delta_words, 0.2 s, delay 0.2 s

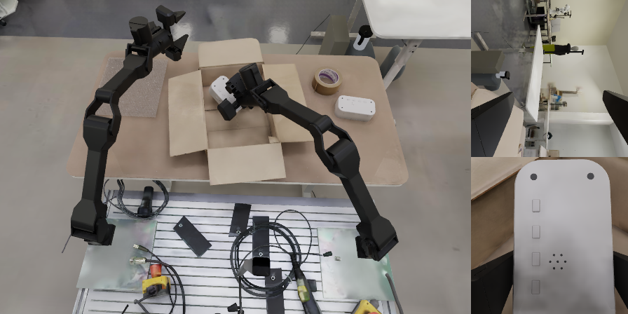R -24 820 645, -56 66 51, 68 0 74, 71. L -186 680 854, 62 7 78, 4 -100 6, 86. Camera 904, -1 90 44, 100 1 0

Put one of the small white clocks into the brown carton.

R left 3 down 23 away 6 tipaway 0 close 4 L left 2 away 1 tipaway 0
